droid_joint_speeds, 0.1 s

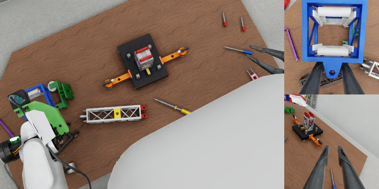R joints 24 -47 -9 -11 14 25 -26, 228 -241 170, 81 58 -14, 59 -74 34, 15. L joints -22 23 -14 -1 -24 13 65, 319 200 93, 54 -1 -84, -2 -100 0, 20. Camera 151 45 817, 15 -8 -99, -45 -89 0

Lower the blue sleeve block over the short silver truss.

[-0.09, 0.01, 0.17, 0.04, -0.25, -0.13, -0.23, 0.63, 0.08, 0.04, -0.04, -0.15, -0.02, -0.06, 0.01, 1.00]
